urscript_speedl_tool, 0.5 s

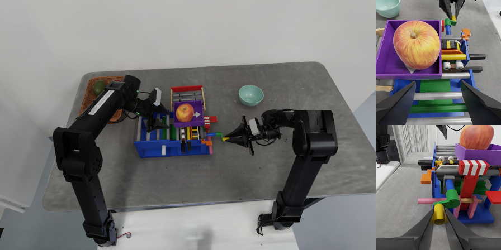R 153 761 455, -96 27 -5, -6 -1 100, 14. L -92 689 498, 74 68 3, 4 0 -100, 61. Camera 865, -1 82 57, 100 1 0

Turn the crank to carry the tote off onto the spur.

speedl(in_tool([0.016, 0.003, -0.005, 0.00, 0.00, 0.00]), a=5) # right
rq_move(255) # right
speedl(in_tool([0.000, 0.000, 0.000, 0.00, 0.00, 0.00]), a=5) # left
rq_move(78) # left
